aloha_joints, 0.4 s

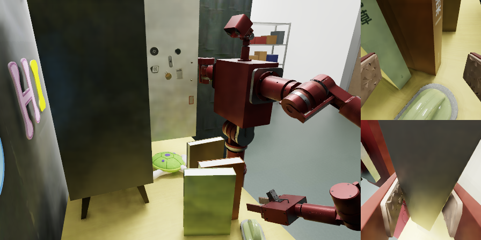R joints -2 34 32 -111 152 80 -51, 207 -212 533, -41 79 -45, 89 46 0, 27. L joints 118 31 -88 -96 -133 55 116, 216 446 137, 34 -84 -43, -94 -30 -15, 68. Camera 680 926 677, -32 -88 -34, -94 34 0
[2.065, 0.535, -1.537, -1.667, -2.329, 0.955, 2.031, 0.92, -0.038, 0.597, 0.558, -1.931, 2.650, 1.395, -0.886, 0.37]

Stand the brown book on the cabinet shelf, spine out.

[2.371, 1.057, -1.707, -1.788, -2.401, 0.761, 2.284, 0.92, -0.038, 0.597, 0.558, -1.931, 2.650, 1.395, -0.885, 0.00]
